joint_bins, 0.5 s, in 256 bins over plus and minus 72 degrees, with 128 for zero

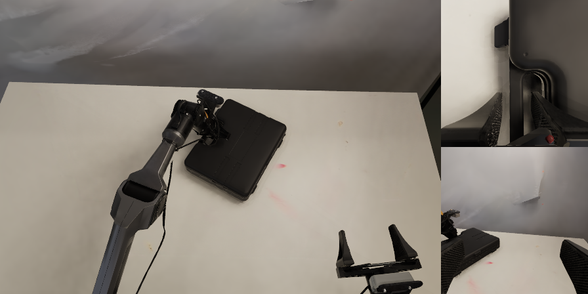R joints 6 2 -1 1 5 -2, 183 -274 251, 99 13 1, 13 -99 1, 100. L joints -19 153 -139 -7 59 11, 561 75 34, 34 -21 -92, -49 -87 2, 28. Camera -15 25 1008, 47 2 -88, 2 -100 -1

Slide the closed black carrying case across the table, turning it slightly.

128 128 128 128 128 128 255 128 129 129 128 126 128 72
